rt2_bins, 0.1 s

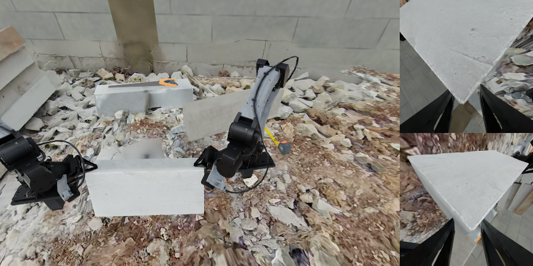R -71 -182 199, 35 62 -70, 15 70 70, 46. L -14 211 200, 41 -66 -63, 9 71 -70, 45. Camera -553 -90 783, 75 -13 -65, -18 -98 0

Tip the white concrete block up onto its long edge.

0 127 125 128 125 128 130 142 129 130 127 132 124 127 142
